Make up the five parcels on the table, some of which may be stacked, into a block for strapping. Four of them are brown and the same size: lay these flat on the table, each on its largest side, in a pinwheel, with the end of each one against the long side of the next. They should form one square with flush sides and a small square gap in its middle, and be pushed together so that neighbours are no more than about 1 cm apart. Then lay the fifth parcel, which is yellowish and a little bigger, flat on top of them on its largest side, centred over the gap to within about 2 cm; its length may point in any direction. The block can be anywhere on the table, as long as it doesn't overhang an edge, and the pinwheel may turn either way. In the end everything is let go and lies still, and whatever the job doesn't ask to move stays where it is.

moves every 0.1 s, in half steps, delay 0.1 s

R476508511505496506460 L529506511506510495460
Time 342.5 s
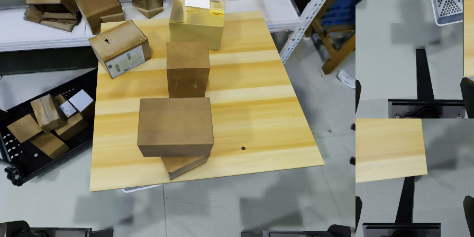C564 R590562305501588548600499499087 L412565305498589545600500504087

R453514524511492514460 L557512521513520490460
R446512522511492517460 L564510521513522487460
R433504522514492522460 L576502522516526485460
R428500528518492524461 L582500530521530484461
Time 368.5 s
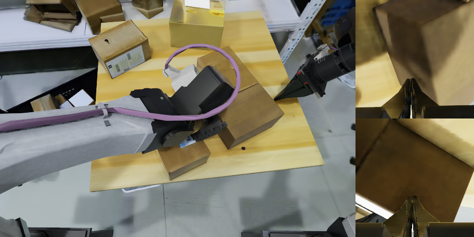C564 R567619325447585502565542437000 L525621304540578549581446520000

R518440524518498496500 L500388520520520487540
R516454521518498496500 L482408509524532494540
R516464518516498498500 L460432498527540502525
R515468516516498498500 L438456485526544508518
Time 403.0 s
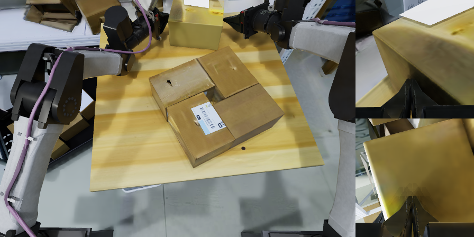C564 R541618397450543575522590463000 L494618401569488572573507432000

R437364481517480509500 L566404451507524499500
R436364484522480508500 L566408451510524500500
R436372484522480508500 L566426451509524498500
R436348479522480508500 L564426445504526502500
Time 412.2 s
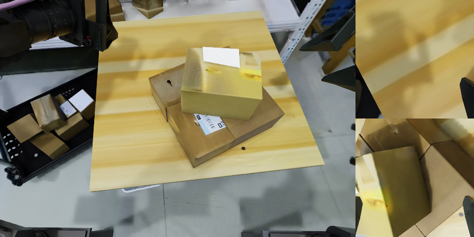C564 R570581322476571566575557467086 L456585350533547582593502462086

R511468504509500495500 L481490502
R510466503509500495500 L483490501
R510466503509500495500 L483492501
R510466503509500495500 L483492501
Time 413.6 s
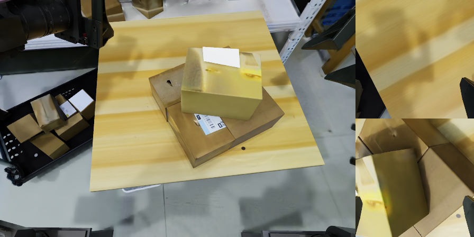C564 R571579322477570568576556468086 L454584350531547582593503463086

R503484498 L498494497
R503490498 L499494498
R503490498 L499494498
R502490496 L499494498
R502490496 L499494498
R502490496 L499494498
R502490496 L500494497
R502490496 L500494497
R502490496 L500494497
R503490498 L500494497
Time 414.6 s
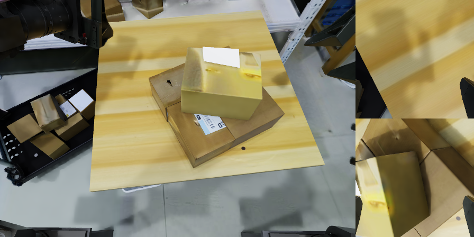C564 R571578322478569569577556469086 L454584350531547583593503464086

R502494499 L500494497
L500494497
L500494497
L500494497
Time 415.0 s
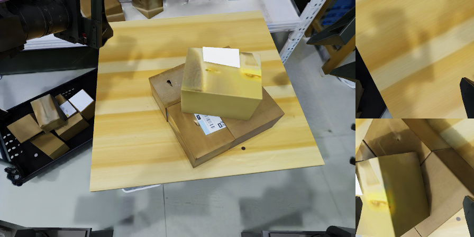C564 R571577322478569569577556469086 L454584350531547583593503464086

hold
hold
hold
hold
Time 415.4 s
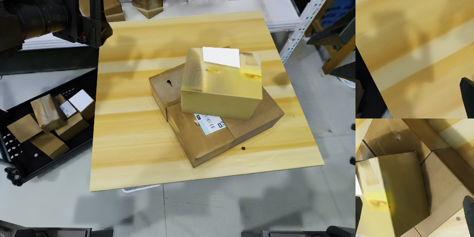C564 R571577322478569569577556469086 L454583350531547583593503464086

hold
hold
hold
hold
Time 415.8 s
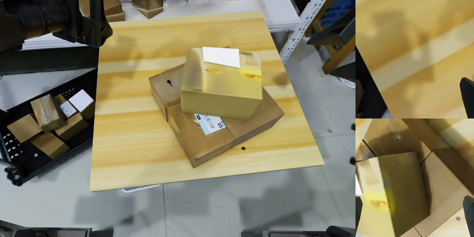C564 R571577322478569569577556469086 L454583350531547583593503464086

hold
hold
hold
hold
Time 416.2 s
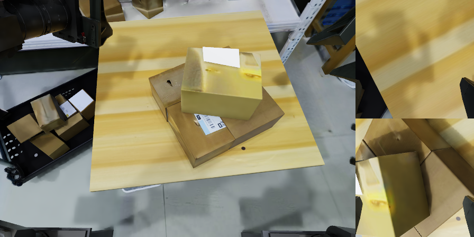C564 R571577322478569569577556469086 L454583350531547583593503464086

hold
hold
hold
hold
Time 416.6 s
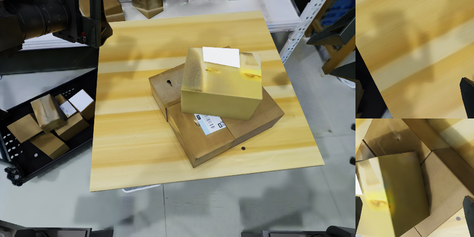C564 R571577322478569569577556469086 L454583350531547583593503464086

done
